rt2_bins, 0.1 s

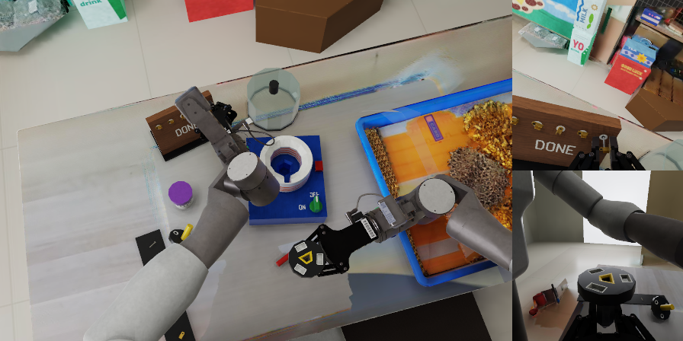R 271 -95 165, -15 99 1, 99 15 1, 20. L 650 -27 101, 88 7 -47, 24 -92 31, 12. Camera 160 26 985, 34 -11 -93, -31 -95 0

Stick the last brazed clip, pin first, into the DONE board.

0 128 128 128 128 128 128 255 129 128 128 128 128 128 255
